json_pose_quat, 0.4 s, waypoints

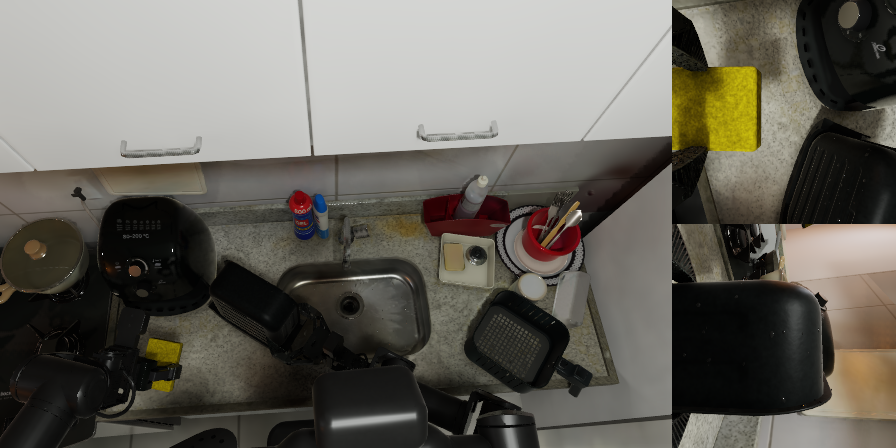R 357 189 130, 56 83 -5, 82 -56 -9, 95. L 239 428 235, 26 -6 -97, -24 -97 -1, 65. Camera 40 38 1377, 42 -2 -91, -6 -100 0
{"right": {"position": [0.357, 0.189, 0.130], "rotation": [0.348, -0.655, -0.311, -0.594], "gripper": 0.095}, "left": {"position": [0.239, 0.428, 0.235], "rotation": [0.013, 0.984, -0.122, 0.131], "gripper": 0.065}}

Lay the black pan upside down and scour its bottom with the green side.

{"right": {"position": [0.358, 0.189, 0.129], "rotation": [0.349, -0.654, -0.312, -0.594], "gripper": 0.078}, "left": {"position": [0.240, 0.428, 0.235], "rotation": [0.013, 0.984, -0.121, 0.132], "gripper": 0.054}}
